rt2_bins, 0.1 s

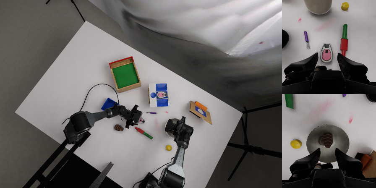R 391 -246 76, 0 -1 -100, 98 18 0, 46. L 302 8 37, 7 -58 -81, -99 -16 2, 59. Camera 276 -30 1187, 16 10 -98, 54 -84 0

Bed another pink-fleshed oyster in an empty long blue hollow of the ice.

0 128 128 128 128 128 128 136 128 127 125 128 128 128 101
